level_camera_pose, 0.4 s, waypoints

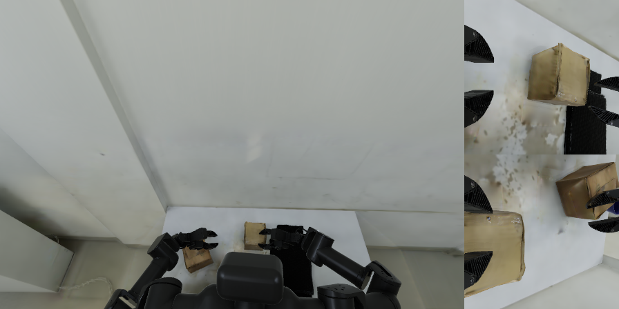R 155 1244 433, -67 70 25, 15 -20 97, 47. L -92 1249 431, 68 69 24, 19 15 -97, 34. Camera 1388, 0 78 63, 100 0 0
R539811358433570525515480597047 L477812358568569524519515403034

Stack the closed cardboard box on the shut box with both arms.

R551810362436572525511476597055 L492813365568571519506521402047
